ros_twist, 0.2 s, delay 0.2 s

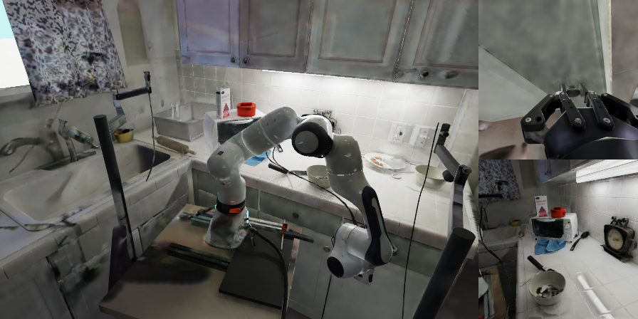R 65 -654 -126, 69 -68 -26, -12 -46 88, 33. Camera -877 -304 676, 86 26 -44, 29 -96 0

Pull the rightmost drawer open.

twist: {linear: {x: -0.139, y: 0.034, z: 0.000}, angular: {x: 0.00, y: 0.00, z: 0.00}}
gripper: {position: 0.000}
